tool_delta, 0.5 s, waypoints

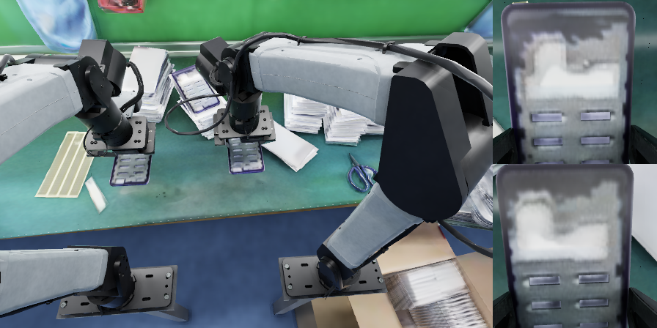R 12 453 368, 2 97 24, 99 -5 10, 75. L -227 452 333, -5 96 26, 100 2 10, 75. Camera 562, 3 83 56, 100 -4 0

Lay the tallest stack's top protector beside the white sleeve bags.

R458468549506502499495 L458505555499501497496
